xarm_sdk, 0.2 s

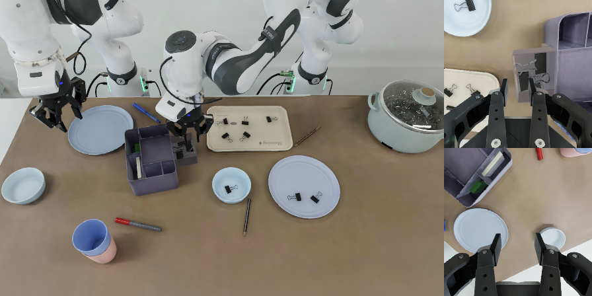R 529 -385 292, 1 -6 -100, 84 -53 4, 48. L 466 -93 133, 1 1 -100, 10 -99 -1, 33. Camera 1041 -33 886, -58 3 -81, 3 100 2
right.set_servo_cartesian([529.3, -384.9, 291.7, 177.9, 2.6, 57.6])
right.set_gripper_position(470)
left.set_servo_cartesian([466.3, -93.5, 133.4, -179.3, -0.8, 6.0])
left.set_gripper_position(322)

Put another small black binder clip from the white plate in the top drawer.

right.set_servo_cartesian([529.0, -385.1, 291.6, 177.9, 2.6, 57.5])
right.set_gripper_position(475)
left.set_servo_cartesian([496.1, -14.2, 126.8, -179.8, 0.3, -5.5])
left.set_gripper_position(458)
